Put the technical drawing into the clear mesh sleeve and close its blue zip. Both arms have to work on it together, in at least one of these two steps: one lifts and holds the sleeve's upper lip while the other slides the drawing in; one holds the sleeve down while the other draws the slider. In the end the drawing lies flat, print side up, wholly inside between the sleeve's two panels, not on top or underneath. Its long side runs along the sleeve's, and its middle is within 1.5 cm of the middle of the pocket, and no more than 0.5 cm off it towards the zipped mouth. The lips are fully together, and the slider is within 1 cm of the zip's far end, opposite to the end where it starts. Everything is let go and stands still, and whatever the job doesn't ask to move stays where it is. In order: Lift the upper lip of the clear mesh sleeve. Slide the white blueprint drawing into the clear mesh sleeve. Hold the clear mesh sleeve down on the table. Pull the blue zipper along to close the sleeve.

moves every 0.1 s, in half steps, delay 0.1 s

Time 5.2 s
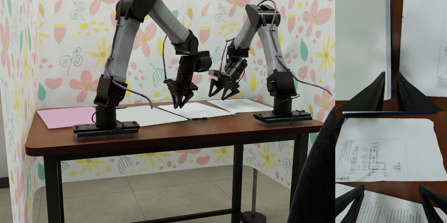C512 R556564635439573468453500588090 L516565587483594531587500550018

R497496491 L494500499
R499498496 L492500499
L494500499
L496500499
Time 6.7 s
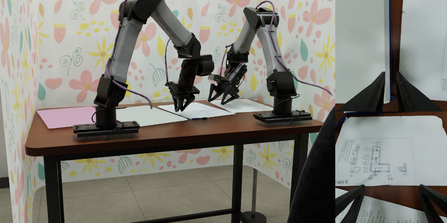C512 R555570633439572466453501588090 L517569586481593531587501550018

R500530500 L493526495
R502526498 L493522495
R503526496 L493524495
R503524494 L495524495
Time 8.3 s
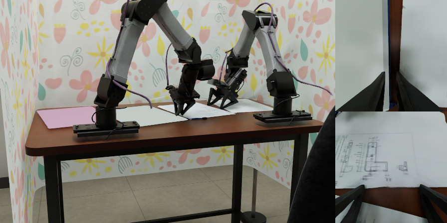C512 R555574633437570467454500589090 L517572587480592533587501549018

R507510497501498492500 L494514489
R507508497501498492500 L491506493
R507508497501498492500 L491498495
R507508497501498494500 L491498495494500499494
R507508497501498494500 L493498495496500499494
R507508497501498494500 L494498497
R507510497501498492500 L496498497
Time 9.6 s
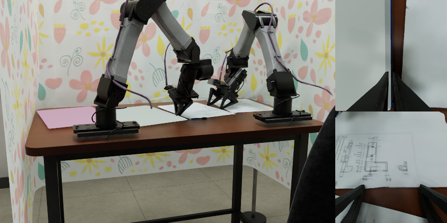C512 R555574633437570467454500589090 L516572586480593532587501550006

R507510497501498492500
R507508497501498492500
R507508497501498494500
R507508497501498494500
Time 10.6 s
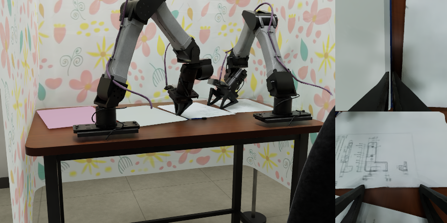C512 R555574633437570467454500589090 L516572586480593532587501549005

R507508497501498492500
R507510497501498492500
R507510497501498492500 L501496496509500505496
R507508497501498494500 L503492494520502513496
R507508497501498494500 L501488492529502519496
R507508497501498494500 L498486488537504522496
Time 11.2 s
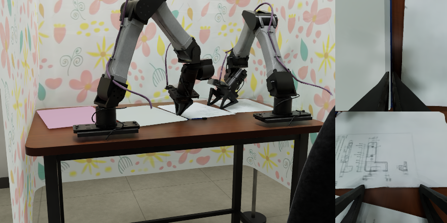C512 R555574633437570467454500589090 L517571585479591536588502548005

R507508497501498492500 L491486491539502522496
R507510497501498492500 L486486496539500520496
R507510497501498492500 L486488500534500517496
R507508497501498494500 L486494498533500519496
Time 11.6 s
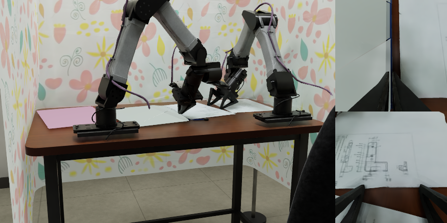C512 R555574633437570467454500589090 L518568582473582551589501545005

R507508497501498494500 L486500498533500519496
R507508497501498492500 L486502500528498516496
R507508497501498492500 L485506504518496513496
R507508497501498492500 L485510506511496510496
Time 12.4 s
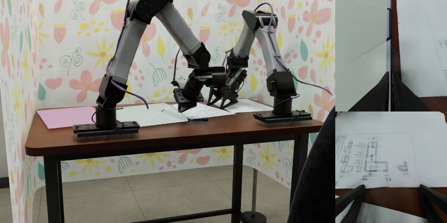C512 R555574633437570467454500589090 L518567581469573561589501545005

R507508497501498492500 L490506502505498505496
R507508497501498494500 L494504501
R507508497501498494500 L496502499
R507508497501498492500
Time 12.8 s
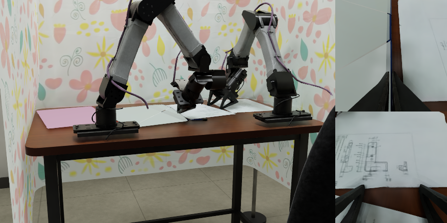C512 R555574633437570467454500589090 L517568582467571562589501545004

R507510497501498492500
R507508497501498492500
R507508497501498494500
R507508497501498494500
R501506494496498501500
R493504491493498509500
R490504488487498516500
R486504486484498524500 L498502498498502502496
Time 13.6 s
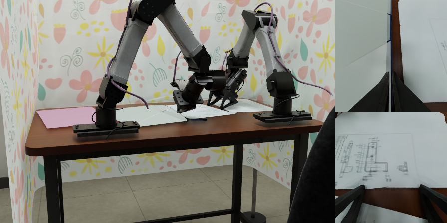C512 R554574632435568466454500589090 L517568582467570563589501545004

R484504485484498526500
R484504485484498524500
R478504484489496517500
R474504484493496509500
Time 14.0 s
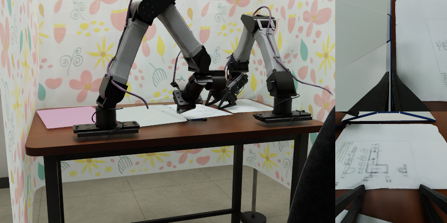C512 R551573630426556462454500589090 L517568582467570563589501545004

R469506481495496503500
R461506476
R459506475
R457506477
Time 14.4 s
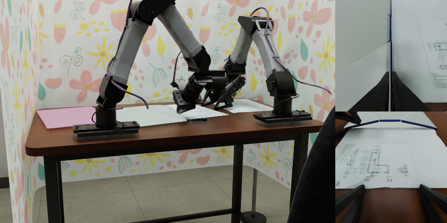C512 R545573627424551460453500588090 L517568582467570563589502545004

R453504477501500494500 L500498498502500502496
R451504478501502492500 L500498498504500503496
R450504480504502490500 L500496498508500503496
R450504482504504490500 L500494498511500506496
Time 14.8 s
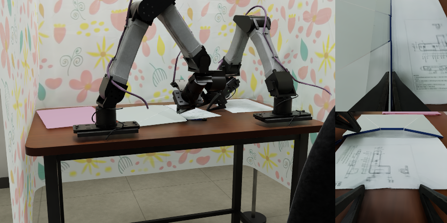C512 R537573621424550458452500588090 L516568582467570563589502545004

R448504484504504490500 L498492500513500506496
R448504484502504490500 L498492500513498506496
R448504484502504490500 L498492500513498506496
R448504484502506490500 L498492498513496506496
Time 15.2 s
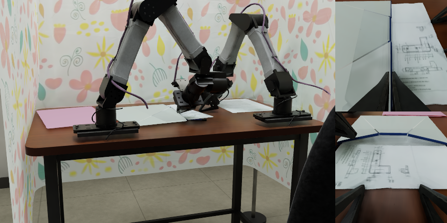C512 R528573617425550457451500587090 L516568581465566566590503544004

R448504482502506490500 L500490498516496504496
R448504482501506492500 L504488501516498502496
R446504482501506492500 L508484501516498500496
R450504484501508492500 L508486501514498500496
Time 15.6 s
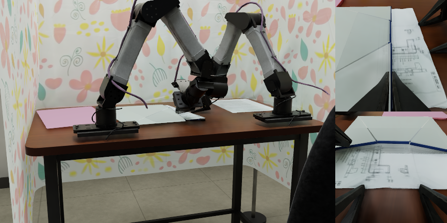C512 R520573612425550457450500587090 L515568581462561570590505544004

R465504491501508492500 L510486504512498500496
R471504493502508490500 L510488504509496497496
R474504496502508490500 L510488504507496495496
R475504494502506490500 L510488504507496495496
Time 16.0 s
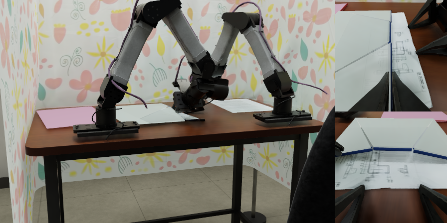C512 R514573610425551458451500587090 L515567580461559571589506544004

R479504495501506492500 L512488504507498493496
R484506498501506492500 L514488504507498493496
R486506498501506492500 L516488504505500493496
R486506496501504492500 L516488504505500493496
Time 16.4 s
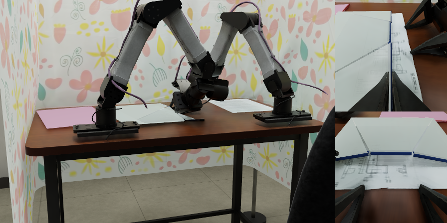C512 R511573608425552459452500588090 L515567580460558571589506545004

R487506494499504492500 L515488506505500493496
R485506492499504492500 L511488506505500495496
R491506495499502494500 L509490505
R494506497499502494500 L506492503
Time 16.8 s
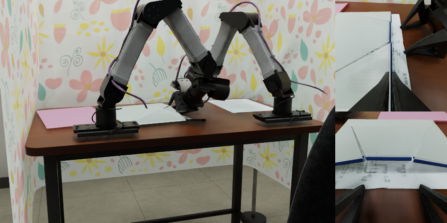C512 R509573607425553459452500588090 L516566580461558571589504546004

R498506500499502494500 L504492503
R500506500499502494500 L502494502
R500506500499502494500 L501494504
R500506500499502494500 L502494502
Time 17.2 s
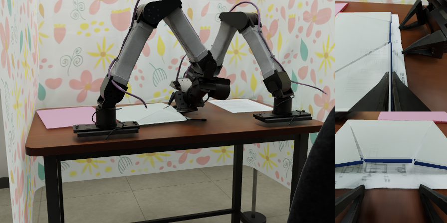C512 R509573607425553459452500588090 L516566580461558571589504546004

R498506500499502494500 L502494502
R498506502 L500496502
R500504500
R502506502
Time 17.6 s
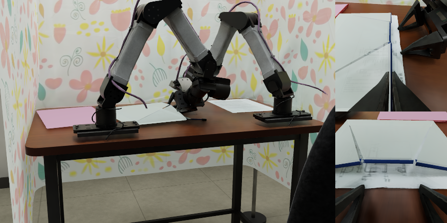C512 R508573607426553460452500588090 L517566581461558572589503545004

R502506500
R502504500
R502504500
R502504500
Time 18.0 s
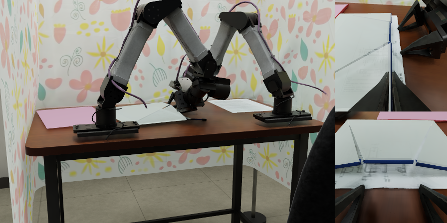C512 R508573607426553459452501588090 L517566581461558572589503545004

R496504497498502500489
R489502494498502502489
R484502487498500502482
R477502480497498504487
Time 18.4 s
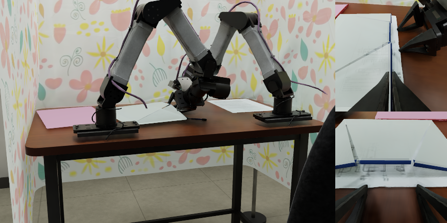C512 R507573608425554461454500589074 L517565581461558572589503545004

R475500478495498503482
R477498480495498503488
R478496482498498502494
R482496483
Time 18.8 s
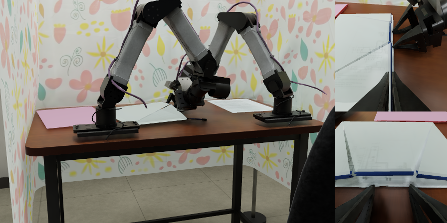C512 R503573606425554461454501589056 L517565581462558572589503545004

R486496486
R486496488
R484496487
R482498485
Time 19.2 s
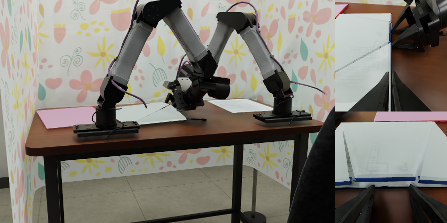C512 R502573605426555461455502589056 L516566581461558572589503545004

R480498483499496504500
R484498485499496506500 L506498501
R486498486499494506500 L508498503
R488498486501494506500 L510500504
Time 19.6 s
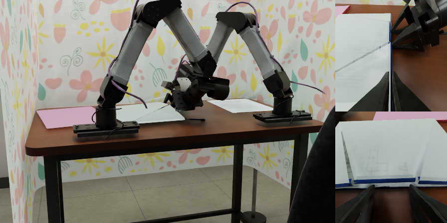C512 R501573604426555462456503590056 L515566580460557571589506545004

R490498488501494506500 L510500504
R490498488501494506500 L510500504
R490498486501494506500 L510498504
R490498486501494506500 L508498503
R490498486501494506500 L508500503
R490498486501494506500 L508498503
R490498486501494506500 L508498503
R490498488501494506500 L508498503
R490498488501494506500 L508498503
R490498486501494506500 L508500503
R490498486501494506500 L508498503
R490498486501494506500 L508498503
R495498491501494506500 L508498503
R501498494501494506500 L508498503
R505498495501494506500 L506498503
R505498495501494506500 L506498503
R510498498501494506500 L506498501
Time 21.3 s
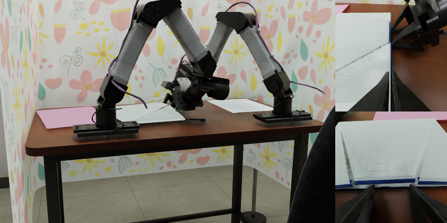C512 R501573604426555461456503590056 L516566581461558571589504546004

R514496500501494506500
R514496500501494506500
R510498498503494507500
R509498497503494507500 L494500497
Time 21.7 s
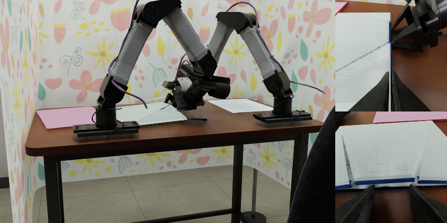C512 R502573605426554461456505590056 L517566581462558572589501546004

R507498497503494507500 L494500497499502506496
R507498497503494507500 L494500497499502506496
R507498497503494507500 L494500497499502506496
R507498495503494507500 L492500497499502506496
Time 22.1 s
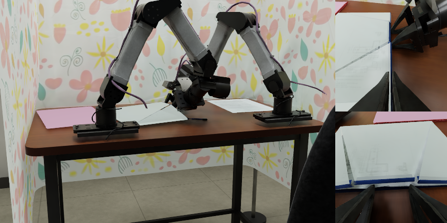C512 R502573605426554460455504589056 L517566581462558572589501546004

R505498497503494505500 L492500497499502506496
R501496496503496505500 L490500498499502506496
R498498498 L490500498
L490500498
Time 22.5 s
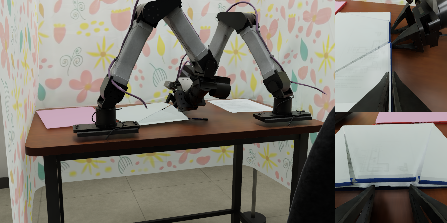C512 R503573605425553460454502589056 L518566581462558572589501546004

L490500498
L490500498
L492500499
L492500499
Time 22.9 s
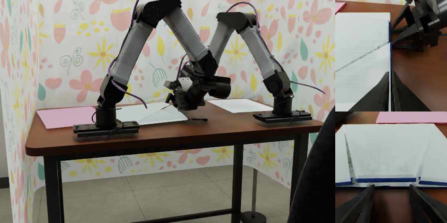C512 R503573604425553460453501588056 L517566581463558572589502545004

L492500499
L492500499
L492500501
L494500499
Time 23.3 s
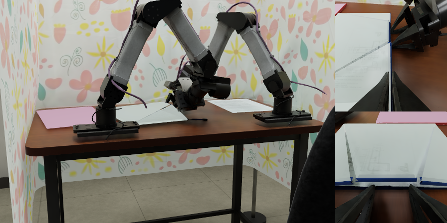C512 R503573604425553460453501588056 L517566581462558573590502544004

L494500499
L496500499
L496500499
R500496500 L496502499
R500496500 L498506500496498499496
R500496500 L498508502
R500496500 L498510502
R500496500 L498510502
R500496500 L500510502
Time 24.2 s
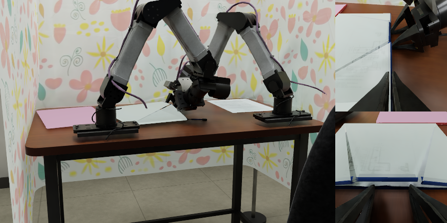C512 R503573604425553460453501588056 L517566581462557573590503544004

R500496500 L500510502
R500496500 L500510502
R500496500 L500510502
R500496500 L500510500
R500496500 L500508500
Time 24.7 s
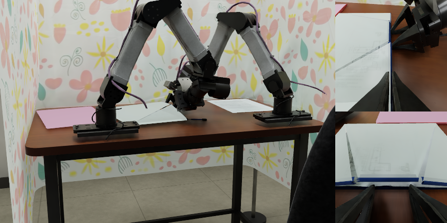C512 R503573604425553460453502588056 L517566581462558572589503545004

R500496500 L500508498
R498496500 L500508498
R498496500 L500508498
R498496500 L500506498
R500496500 L500506498
R500496500 L500506498
R500496500 L500504498
R498496500 L500504498
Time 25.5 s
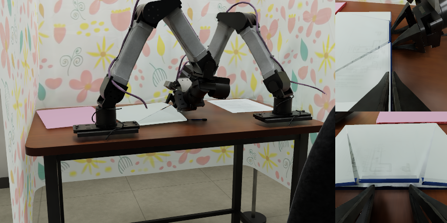C512 R503573604426553459453502588056 L517566581462558572589502545004

R498496500 L498502498
R498496502
R500496502
R498496502
R498496502
R497496504
R497496504
R497496504
R497496504
R498496502 L498504498
R496496501 L498504498
R490496498 L498504498
R486496496 L498504498
R484496496 L498504498
R484498498 L498504498
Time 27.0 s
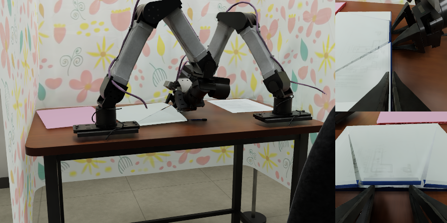C512 R503573603426553459453503588056 L517567581462558572589502545004

R484498500 L498504498
R483500503 L498504500
R485500506 L500504500
R487500508 L500504498
